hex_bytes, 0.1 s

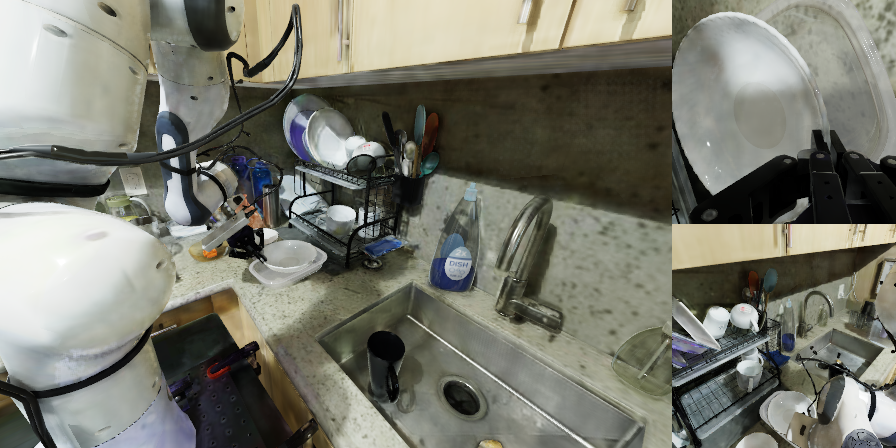R -221 442 704, 54 83 13, -79 55 -26, 6. Camera 507, 1 41 91, 100 -2 0

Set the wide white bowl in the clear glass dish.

800800800800800800FFF
